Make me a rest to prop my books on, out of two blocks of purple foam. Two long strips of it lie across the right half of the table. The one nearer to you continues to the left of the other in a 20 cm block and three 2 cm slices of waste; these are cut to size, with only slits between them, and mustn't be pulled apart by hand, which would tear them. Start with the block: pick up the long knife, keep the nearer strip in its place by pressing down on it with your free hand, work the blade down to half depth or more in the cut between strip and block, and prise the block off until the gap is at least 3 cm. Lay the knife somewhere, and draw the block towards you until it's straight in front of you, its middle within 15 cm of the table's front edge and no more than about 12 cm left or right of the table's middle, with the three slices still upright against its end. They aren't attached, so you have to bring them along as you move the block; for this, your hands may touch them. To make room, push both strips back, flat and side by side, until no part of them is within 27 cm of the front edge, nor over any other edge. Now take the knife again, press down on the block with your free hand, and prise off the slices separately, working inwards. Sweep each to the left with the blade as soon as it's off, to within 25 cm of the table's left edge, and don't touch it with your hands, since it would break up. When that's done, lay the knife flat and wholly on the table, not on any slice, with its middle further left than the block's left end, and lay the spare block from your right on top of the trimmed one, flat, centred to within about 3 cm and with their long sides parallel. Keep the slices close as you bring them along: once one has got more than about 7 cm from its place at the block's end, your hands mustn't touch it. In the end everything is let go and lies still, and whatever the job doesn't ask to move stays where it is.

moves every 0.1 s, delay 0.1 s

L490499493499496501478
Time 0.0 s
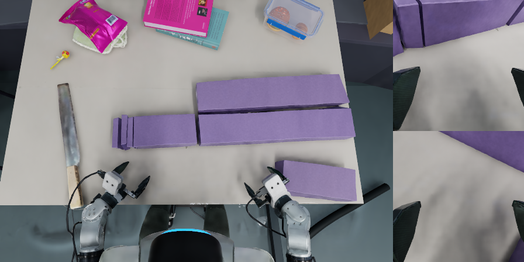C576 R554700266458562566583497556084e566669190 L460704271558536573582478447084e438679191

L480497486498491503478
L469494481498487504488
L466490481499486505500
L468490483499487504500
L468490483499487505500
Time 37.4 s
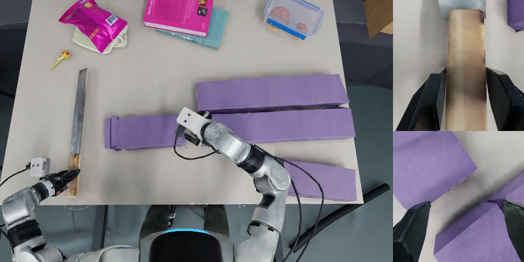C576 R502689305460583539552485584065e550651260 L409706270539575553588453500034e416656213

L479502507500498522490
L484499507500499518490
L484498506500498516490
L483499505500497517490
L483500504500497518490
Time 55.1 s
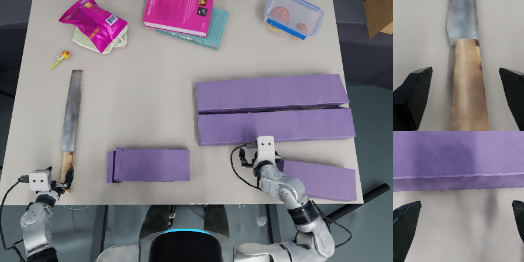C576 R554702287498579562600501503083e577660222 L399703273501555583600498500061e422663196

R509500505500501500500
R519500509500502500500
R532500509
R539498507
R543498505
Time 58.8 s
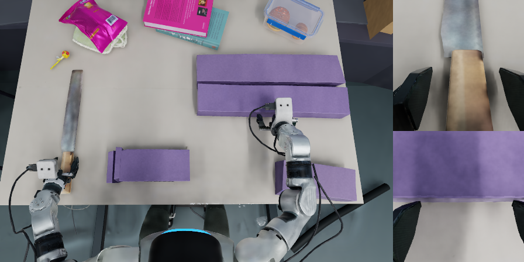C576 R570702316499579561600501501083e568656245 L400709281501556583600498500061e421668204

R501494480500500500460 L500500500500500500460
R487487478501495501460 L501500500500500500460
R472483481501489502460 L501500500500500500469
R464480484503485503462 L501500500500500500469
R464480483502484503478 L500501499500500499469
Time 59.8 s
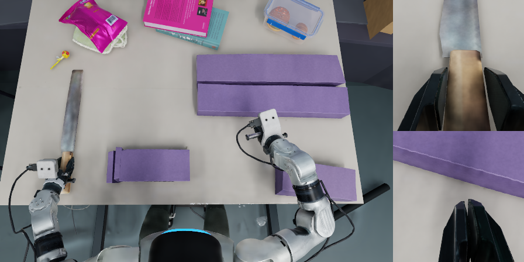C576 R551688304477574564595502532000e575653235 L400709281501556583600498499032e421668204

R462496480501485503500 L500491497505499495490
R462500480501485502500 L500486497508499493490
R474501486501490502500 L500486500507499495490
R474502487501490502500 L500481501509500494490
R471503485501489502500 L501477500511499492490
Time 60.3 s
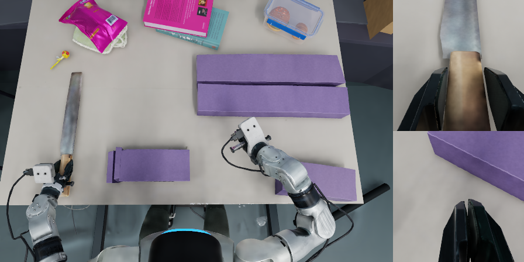C576 R536685298461570560586503552000e575654235 L400708279504552585600491501032e422668202

R463504482501486502500e494514505 L501474498513499490490
R475504487500491502500e495512504 L501480500510499493490
R476503487500491501500 L506482497508501492490
R474502487502490500500 L510484493507501490490
R464503482502486501500 L514483489507502487490
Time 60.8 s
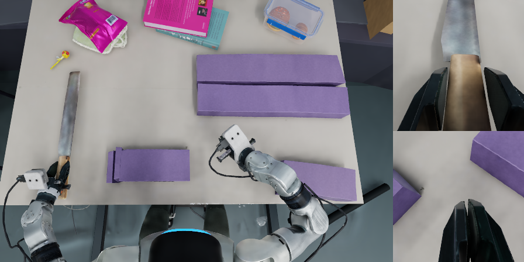C576 R522685292449567554575505566000e573658236 L401702277509543590598479501032e423668199

R476504487501490500500 L510486494505501490490
R476504487500491500500 L512485494505502490490
R472504485501489501500 L514486491505502488490
R463504481501486501500 L517486487505503486490
R476505487501490500500 L512488492504502490490
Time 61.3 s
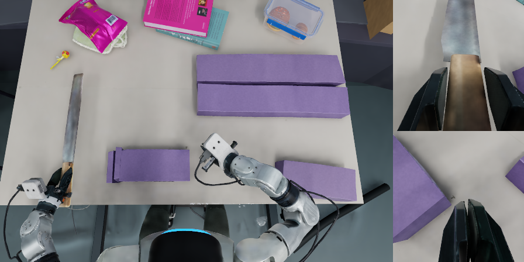C576 R507685286437564545560503580000e568661241 L407698270518537591592461498032e425666193

R475505487500490500500 L512487492504502490490
R472506486501489500500 L513487490504502488490
R462504481501485502500 L516487486505502485490
R476505486500490500500 L512489491504502489490
R476506488500492500500 L512488491504502489490
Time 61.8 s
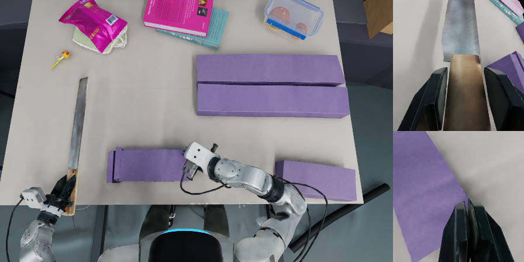C576 R495685281429561536547502588000e563664246 L411696266524532592585448496032e427665189

R470507488500492500500 L514488489504502488490
R462509486501490500500 L517487485505502485490
R477509492500494499500 L512489490504501489490
R477512494500496499500 L515487487504502487490
R471512495500496500500 L519485482504503482490
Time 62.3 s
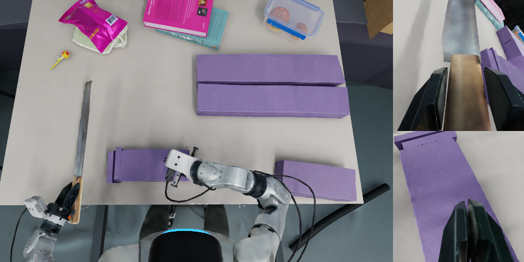C576 R482686277425560528535500594000e555667251 L416693260531525592576435493032e429664184

R475515495500497500500 L524483476505503478490
R490518499 L525482475506503476490
R500520500 L526484480505503476490
R499520498 L525488486504504476490
R499519498 L526492491503505476490
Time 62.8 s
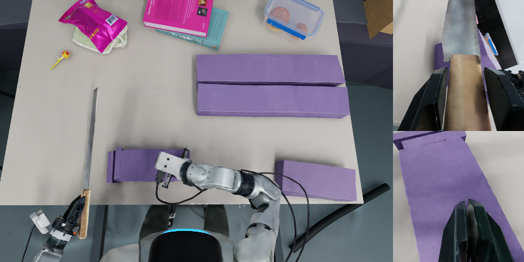C576 R476693276424559527532499595000e550669251 L427687250541510591550415487032e434661179

R499519498 L526494492503504475490
R499514498 L525495493502504475490
R499508498 L523495493502504476490
R500506497 L517495495502503482490
R501506497 L514495496502502484490
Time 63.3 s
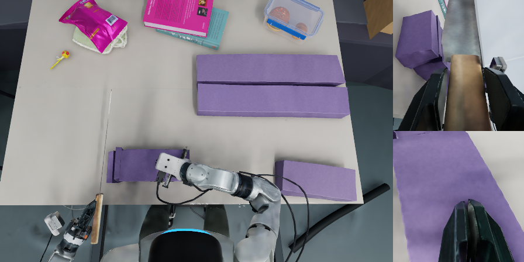C576 R475696277424559527532499595000e551671250 L436687248547497588524404484032e435662178

R501506497 L512496497502501486490
R501505497 L512496497502501486490e508508499
R501505497 L510496497502501488490e508509499
R500504497 L509496497501501490490
R501504497 L507499497499501492490
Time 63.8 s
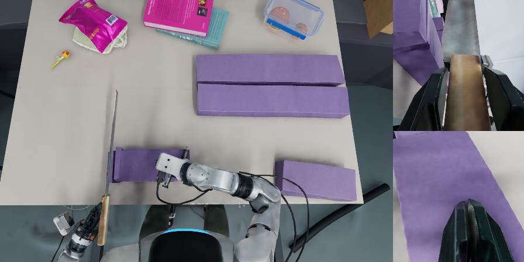C576 R475696277423558527533499594000e551671250 L440686247548489587508402483032e437665178

R501504498 L507501498498500491490
R501503498 L507501498498500492490
R501503498 L504499499499500493490
R500502498 L502498499500500495490
L502497499501500496490
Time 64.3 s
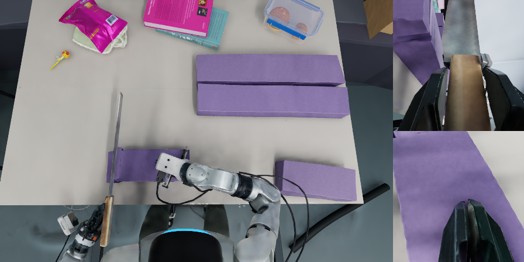C576 R475697277424558527533499594000e551671250 L442687246548489587502401487032e438665178

L502497499501499497490
L502497500501500497490
L501497500501500497490
hold
hold
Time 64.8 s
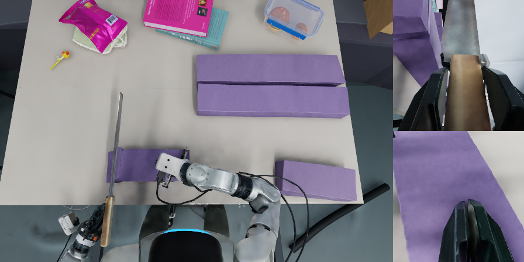C576 R475697277424559527533499594000e551671250 L443686246548487587499401486032e438666178

hold
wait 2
R500503500 L499503500500496498490
R500505500 L498506500499492495490
R500506499 L498507500499490494490
R501505499 L499505500499494497490
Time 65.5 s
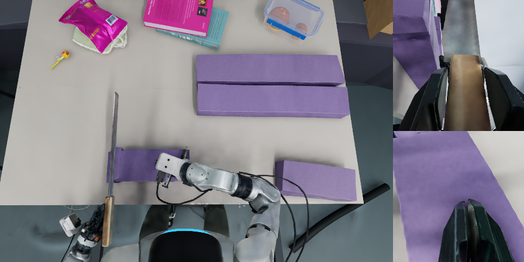C576 R475697277423558527533500594000e551672249 L442687246543486589496401486032e440666177

R501504499 L499502500
R501504499
R501504499
R502504499
R502504499
R501504499
R501504499
R501504499
R501504499
R501504499
R501504499
R501504499
R502504499 L499503499
R502504499 L497506498501501500490
R501504499 L497513499499501500490
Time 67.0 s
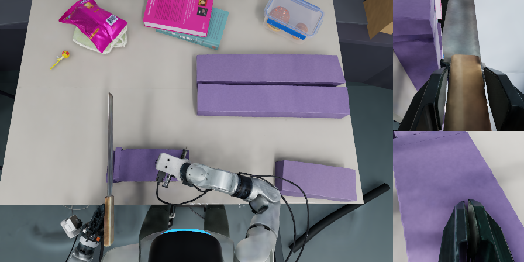C576 R475697277423558527533500594000e551672249 L442688246539485591494401486032e441667177

R501504499 L499520500496502501490
R501504499 L501521502492501504490
R501504499 L501521503488501506490
R501504499 L501517503490500510490
R502504499 L500512502493500512490e506503498
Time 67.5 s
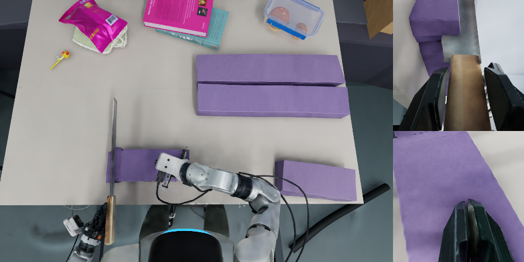C576 R475697277423557527533500594000e551672249 L441697246540498592500400498032e441669178

R502504499 L499509502496500513490e507503498
R501504499 L499511501496500514490
R501504499 L494509501498501515490
R501504499 L488507501499500516490
R502504499 L484506500499501516490
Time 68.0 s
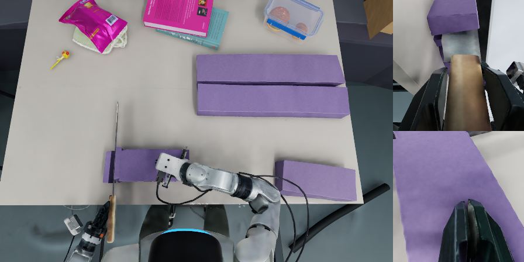C576 R475697277423557527533500594000e551672249 L440701247539508592517401502032e442669177

R502504499 L482505500500500516490
R501504499 L473504502500500516490
R501504499 L463503504500500515490
R501504499 L464502505500500513490
R502504499 L461502505500499512490
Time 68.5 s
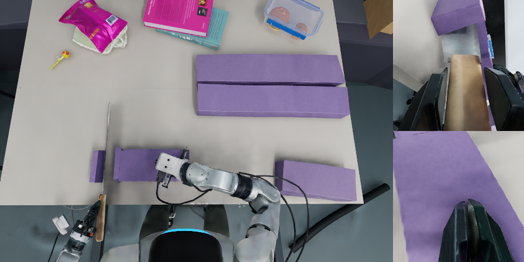C576 R475697277423557527533500594000e551672249 L430703248537517591537407502032e438668180

R502504499 L459502505500499513490
R501504499 L462501505500500512490
R502504499 L461501503500498512490
R502504499 L463501502500498512490
R501504499 L463501502500497512490
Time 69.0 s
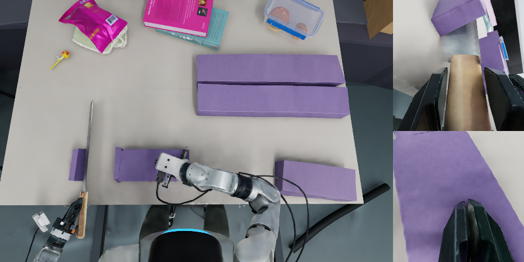C576 R475697277423557527533500594000e551672249 L416704250534522591550413503032e430668186

R502504499 L475500501500498509490
R502504499 L479500501500499507490
R501504499 L481500502500499507490
R502504499 L480500502500499507490
R502504499 L484500501500499506490
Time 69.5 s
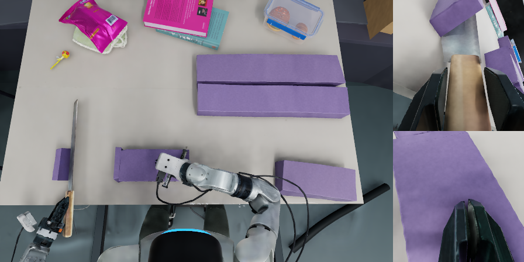C576 R475697277423557527533500594000e551672249 L406704250529525592559419504032e426667191

R502504499 L486499502500500505490
R502504499 L488499502500500505490
R502504499 L488499502499500505490
R501504499 L489500502499500505490
R502504499 L489499503500501504490
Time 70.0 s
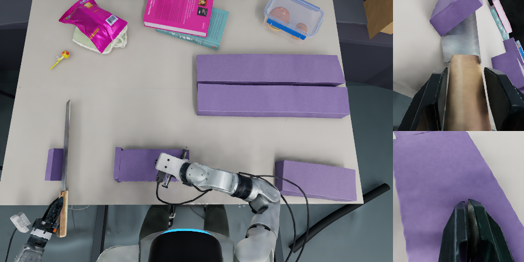C576 R475697277423557527533500594000e551672249 L401705250526527593562422505032e425667194

R502504499 L492499502500501503490
R502504499 L494499501
R502504499 L497499501
R502504499 L498499502
R502504499 L498498503
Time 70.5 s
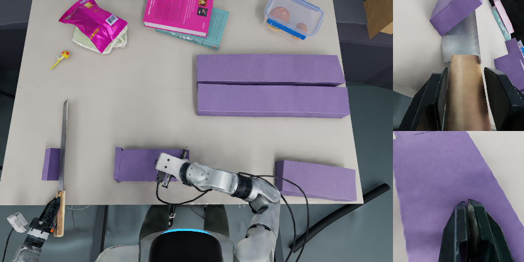C576 R475697277423557527533500594000e551672249 L399705250526527593563423505032e424667196

R502504499 L498498503
R502504499 L498499502
R502504499 L499499501
R502504499
R502504499
